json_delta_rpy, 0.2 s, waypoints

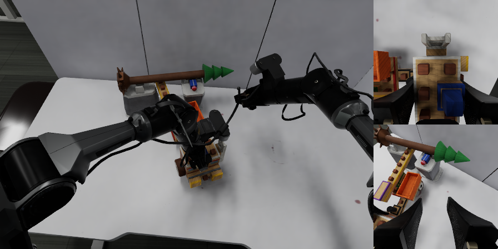R 467 -121 213, 47 56 -69, 66 -74 -15, 41. L 319 -11 119, 11 -23 -97, -91 -42 0, 63. Camera 13 -10 697, 57 6 -82, 11 -99 0

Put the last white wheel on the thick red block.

{"right": {"position": {"x": 0.2, "y": 0.0, "z": 1.9}, "rotation": {"roll": 0.0, "pitch": -0.3, "yaw": 0.0}, "grip": 0.40}, "left": {"position": {"x": 1.4, "y": 0.0, "z": 0.0}, "rotation": {"roll": 0.2, "pitch": -0.2, "yaw": -1.0}, "grip": 0.22}}
